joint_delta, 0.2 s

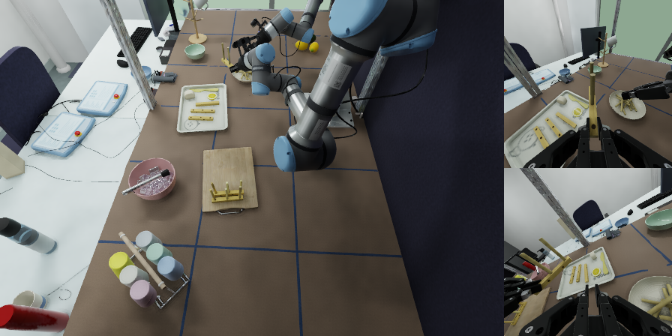R joints 21 -81 112 -39 60 82, 467 -180 207, 75 37 -55, 4 -85 -53, 16. L joints -29 -126 -98 -136 -89 -26, 494 -24 246, 48 -61 -63, -79 -62 0, 18. Camera 357 1109 1015, 3 -57 -82, -100 -4 -1

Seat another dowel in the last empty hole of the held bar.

R528522556245601728499 L500500500500500500482
